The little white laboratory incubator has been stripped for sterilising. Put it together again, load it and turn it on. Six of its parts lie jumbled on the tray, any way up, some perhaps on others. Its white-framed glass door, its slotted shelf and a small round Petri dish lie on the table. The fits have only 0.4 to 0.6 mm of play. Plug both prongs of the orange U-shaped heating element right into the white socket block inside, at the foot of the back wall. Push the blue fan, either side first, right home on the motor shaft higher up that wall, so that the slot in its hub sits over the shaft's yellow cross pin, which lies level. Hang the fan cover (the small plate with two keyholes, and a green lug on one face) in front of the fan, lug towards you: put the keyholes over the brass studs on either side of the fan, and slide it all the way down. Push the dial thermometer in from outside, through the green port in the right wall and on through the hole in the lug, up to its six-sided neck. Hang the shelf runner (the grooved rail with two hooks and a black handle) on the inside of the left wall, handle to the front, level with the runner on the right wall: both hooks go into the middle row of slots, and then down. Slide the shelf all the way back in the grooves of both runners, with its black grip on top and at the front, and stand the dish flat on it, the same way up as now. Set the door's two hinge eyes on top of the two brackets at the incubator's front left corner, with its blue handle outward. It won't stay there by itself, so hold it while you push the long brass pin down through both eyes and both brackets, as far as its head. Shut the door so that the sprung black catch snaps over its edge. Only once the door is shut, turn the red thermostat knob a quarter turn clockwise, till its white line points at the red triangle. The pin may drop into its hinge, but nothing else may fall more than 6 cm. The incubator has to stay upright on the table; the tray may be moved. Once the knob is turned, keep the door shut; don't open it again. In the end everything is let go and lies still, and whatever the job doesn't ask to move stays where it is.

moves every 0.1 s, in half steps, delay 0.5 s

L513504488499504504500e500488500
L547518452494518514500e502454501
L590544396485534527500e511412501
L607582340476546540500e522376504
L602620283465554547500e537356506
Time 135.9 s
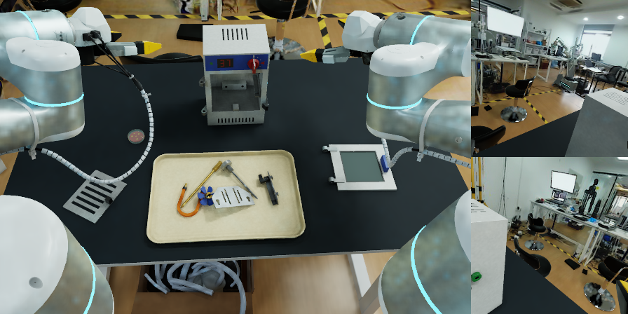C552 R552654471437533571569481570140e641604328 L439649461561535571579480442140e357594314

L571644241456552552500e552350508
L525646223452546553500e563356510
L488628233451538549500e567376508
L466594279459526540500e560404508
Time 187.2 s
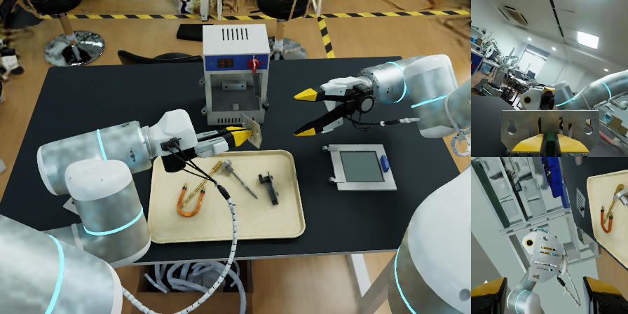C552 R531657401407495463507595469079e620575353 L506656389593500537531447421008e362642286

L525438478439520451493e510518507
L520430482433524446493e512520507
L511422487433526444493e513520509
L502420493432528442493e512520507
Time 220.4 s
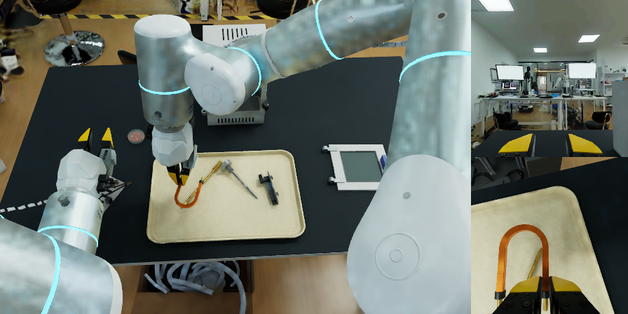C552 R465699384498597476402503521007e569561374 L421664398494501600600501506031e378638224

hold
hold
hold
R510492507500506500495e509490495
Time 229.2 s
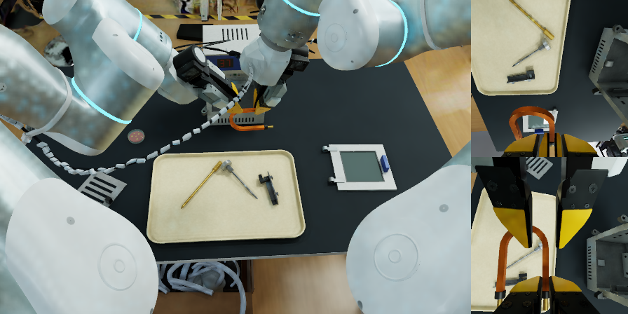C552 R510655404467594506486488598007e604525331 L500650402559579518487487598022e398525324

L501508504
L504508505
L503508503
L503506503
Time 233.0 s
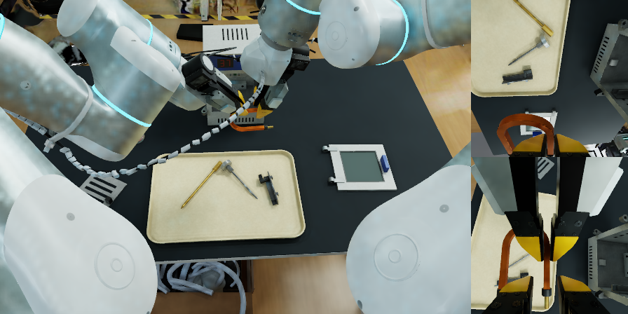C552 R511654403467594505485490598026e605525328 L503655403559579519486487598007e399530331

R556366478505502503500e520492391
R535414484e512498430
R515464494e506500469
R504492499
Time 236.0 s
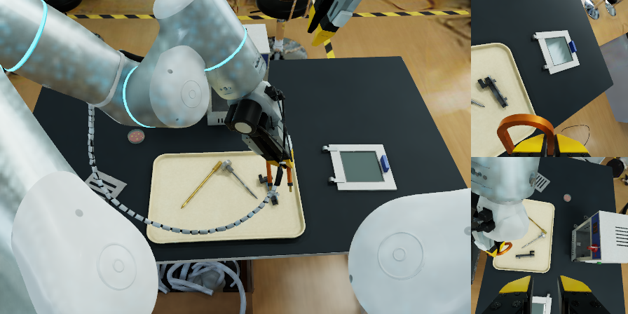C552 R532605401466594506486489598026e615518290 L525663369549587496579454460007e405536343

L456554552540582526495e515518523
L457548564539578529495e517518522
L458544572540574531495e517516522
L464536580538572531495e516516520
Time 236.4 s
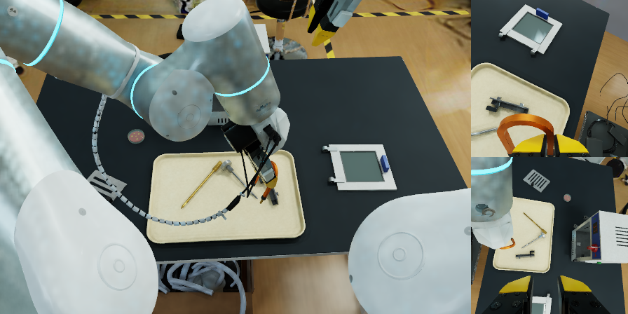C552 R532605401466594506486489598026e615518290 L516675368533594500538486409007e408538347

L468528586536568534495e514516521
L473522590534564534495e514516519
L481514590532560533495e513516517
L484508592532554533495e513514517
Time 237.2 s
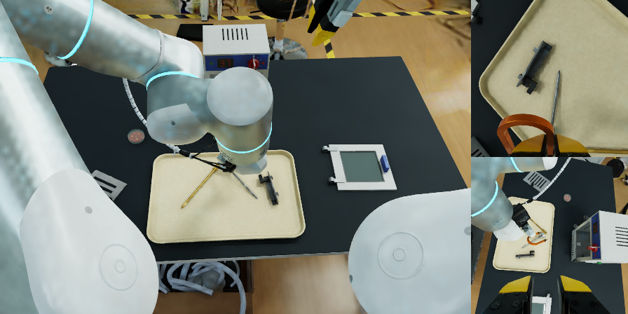C552 R532605401466594506486489598026e615518290 L498692395505594534429527435007e413544355

L501490562521528523495e509510510
L502490553517522518495e507510509
L505492540514518515495e506508507
L502492531510512512495e505506505
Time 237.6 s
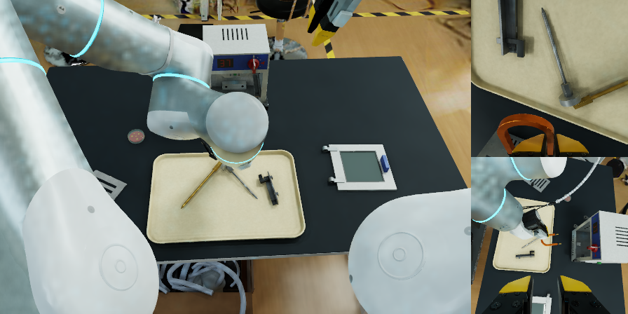C552 R532605401466594506486489598026e615518290 L494693412499586552406518470007e415547357

L505494517506506507495e503504503
L501496512e502502501
L502498506
L501498504
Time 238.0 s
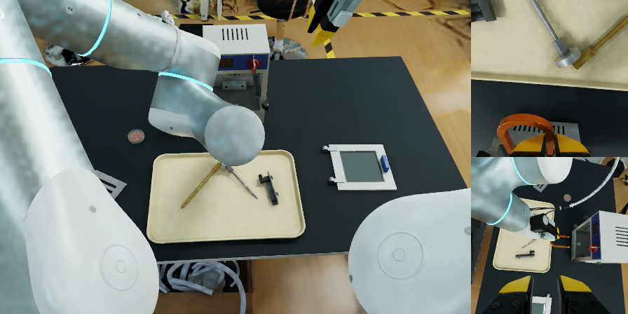C552 R532605401466594506486489598026e615518290 L494691423497577563401504490007e416548359

L501498504
L501498504
hold
hold
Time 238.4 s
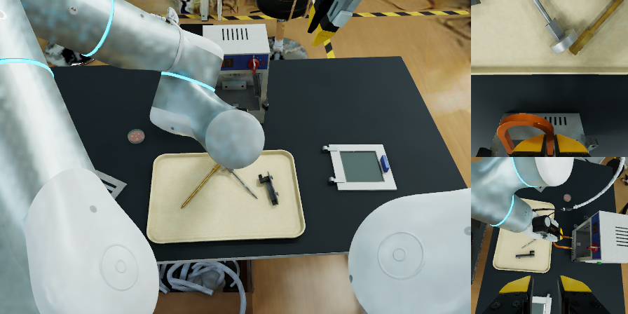C552 R532605401466594506486489598026e615518290 L494691426497575566400500495007e417549359

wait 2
L499502513
L498504523
L496506530498500499495
L493506521e486514502
L490506524e487516504
L492508525
L493508529
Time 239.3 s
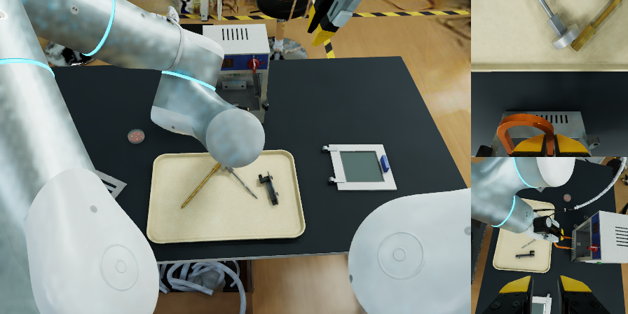C552 R532605401466594506486489598026e615518290 L494690428497575566400501495007e417549360

L496506522
L498506521
L498506523
L495506528
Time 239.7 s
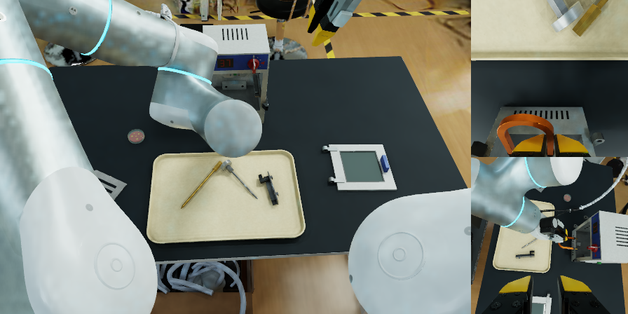C552 R532605401466594506486489598026e615518290 L494691432498575566400501495007e416551360

L493506521
L495506520
L496508522496500501495
L495506526
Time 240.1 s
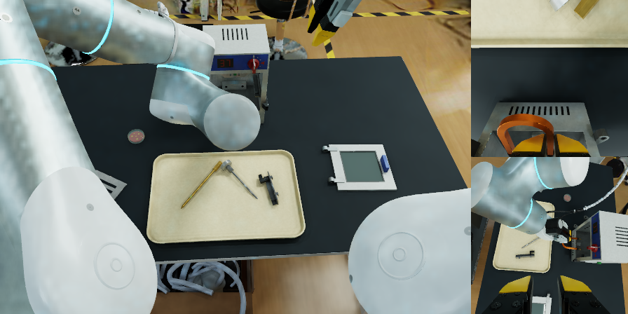C552 R532605401466594506486489598026e615518290 L493692437498575566400501495007e417552361

L492506525
L493506521
L496506516
L496506516
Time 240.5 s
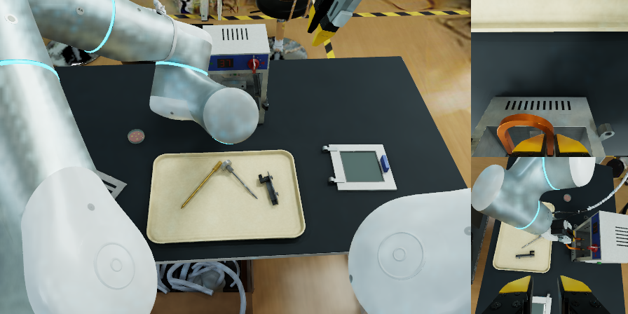C552 R532605401466594506486489598026e615518290 L493693441498575566400501495007e417553362

L496506516
L497506513
L495504512
L498504507
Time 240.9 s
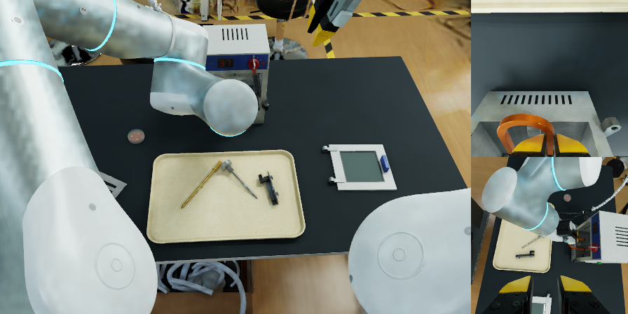C552 R532605401466594506486489598026e615518290 L492693446497576565400501495007e418555363

L496504507
L498504507
L498504509
L498504507
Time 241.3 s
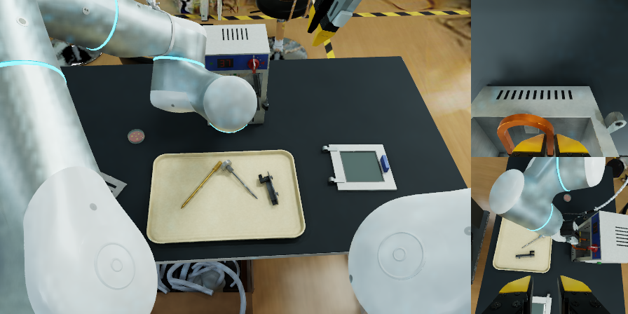C552 R532605401466594506486489598026e615518290 L492694449497576565400501495007e419556364

L498504507
L498504507498500499495
L498502507
L494502510
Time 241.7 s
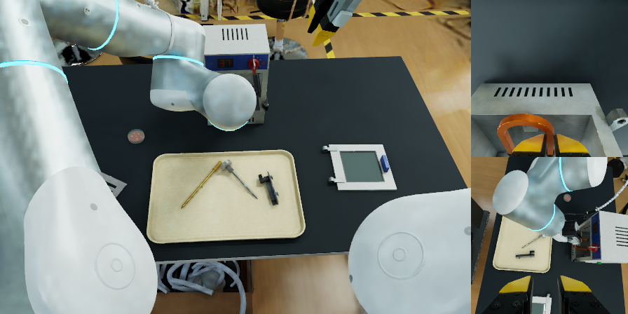C552 R532605401466594506486489598026e615518290 L492694451497576565400501495007e420556364

L498502507
L498502507
L500504506
L500502506
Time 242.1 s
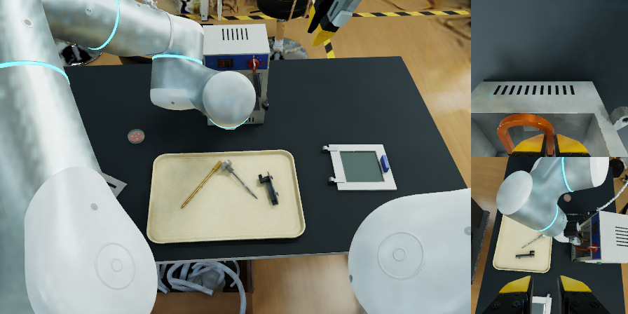C552 R532605401466594506486489598026e615518290 L492695452498577564400501495007e420557365

hold
hold
hold
hold
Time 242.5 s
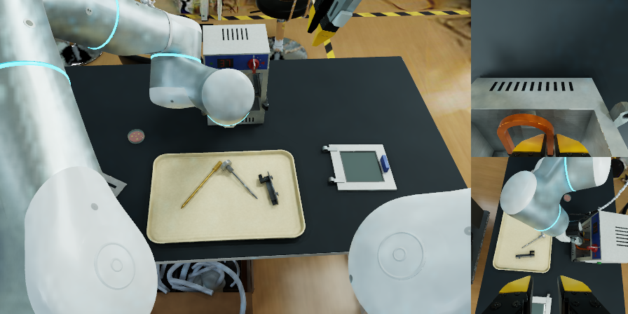C552 R532605401466594506486489598026e615518290 L491695454497577564400501495007e420557365

hold
hold
L499504502
L499504504498498501495
L499504504
L499500504
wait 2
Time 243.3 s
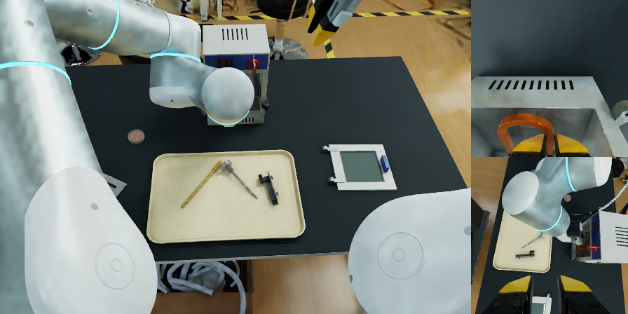C552 R532605401466594506486489598026e615518290 L491695454498577564400501495007e420558365

hold
L499500502
hold
hold
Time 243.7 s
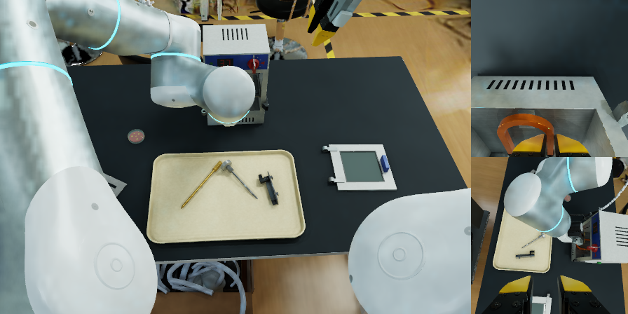C552 R532605401466594506486489598026e615518290 L491696455497577563400501494007e421558366

L501500502
hold
L499500502
L499500502
L499500502
L499500504
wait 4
L499500502
L499500504
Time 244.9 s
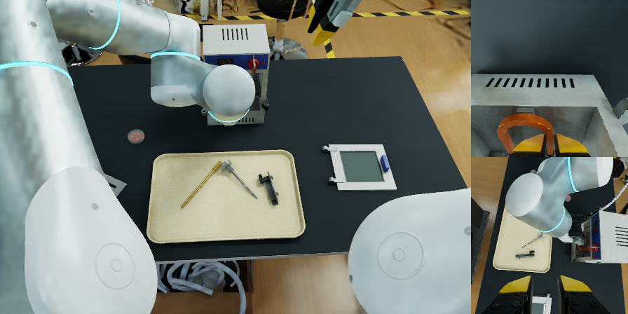C552 R532605401466594506486489598026e615518290 L491696456497577563400501494007e421558366

L500500506
L500500506
L500500506
L500502506
L500502506
L500502506502500499495
L501500504
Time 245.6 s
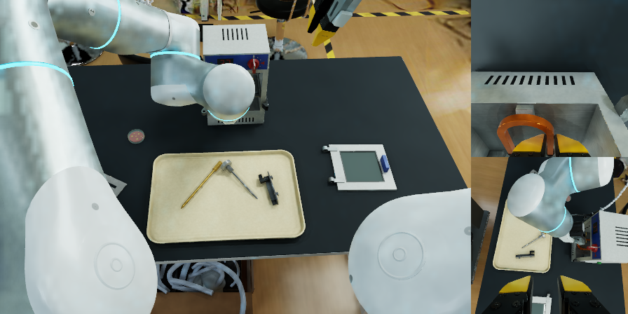C552 R532605401466594506486489598026e615518290 L491696456497577563400501494007e421558366

L501500502
L501498502
L503498503
L503498503
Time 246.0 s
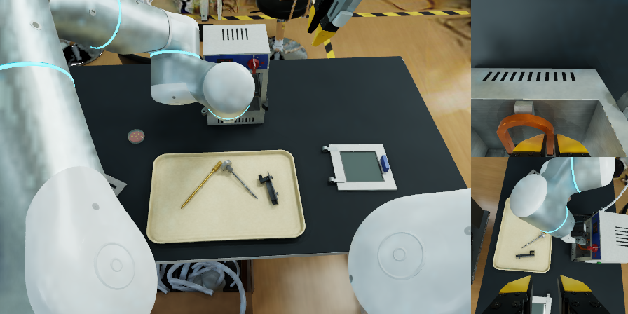C552 R532605401466594506486489598026e615518290 L491696458497577564400501494007e421559366

L501498502
hold
hold
hold
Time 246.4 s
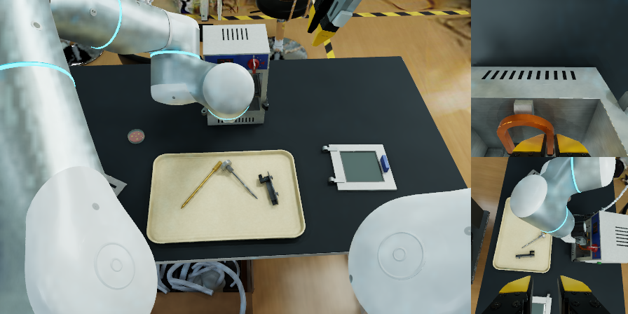C552 R532605401466594506486489598026e615518290 L491696458497577564400501494007e422559366

L500500500
L500500500500500500514
L500500500500500500510
L500500500500500500507
L496502499
L498502499
L498502499
L497498497
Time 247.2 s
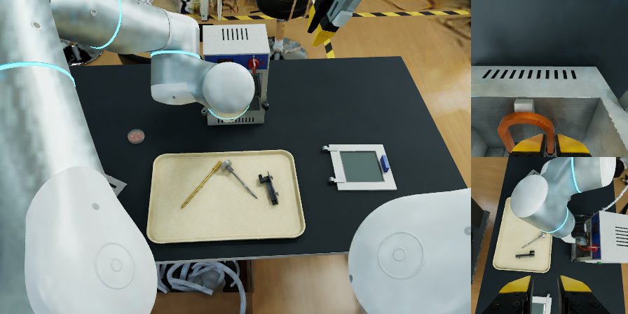C552 R532605401466594506486489598026e615518290 L491696459497577564400501494009e422559366

L496494495
L498490494
L499488496
L499482490
L500478484
L500474479
L502472479
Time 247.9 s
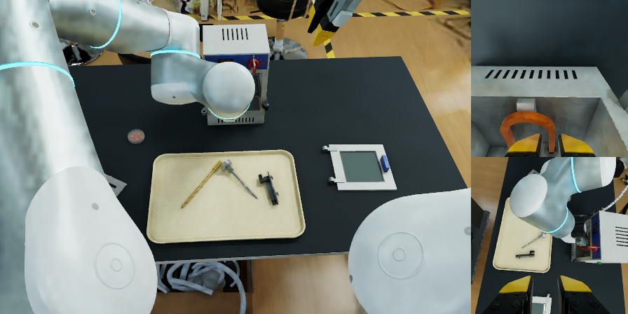C552 R532605401466594506486489598026e615518290 L491695458497577564400501494016e421559366

L505472480
L507472479
L508472477
L508472477498502499500
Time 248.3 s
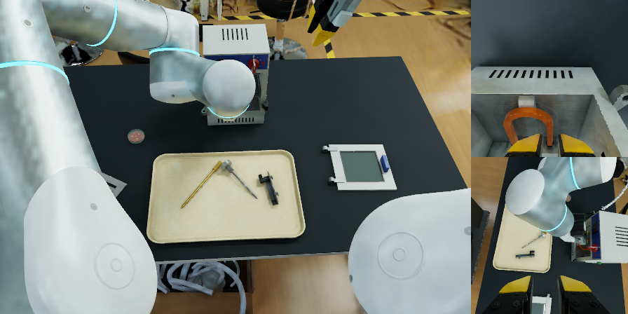C552 R532605401466594506486489598026e615518290 L491692456497577564400501494015e419556364

L508472477
L505472480
L506474478
L508472477
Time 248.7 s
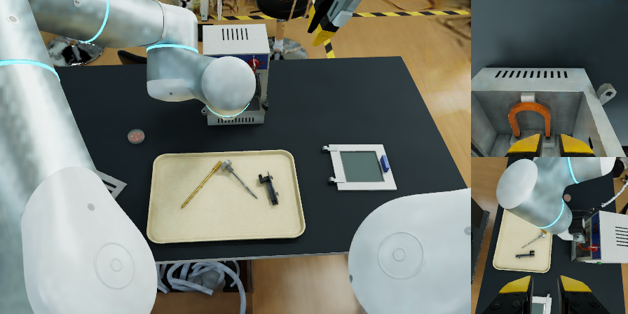C552 R532605401466594506486489598026e615518290 L490688453496577564400500494015e417553362

L508472475
L508472477
L508474477498502499500
L508482485
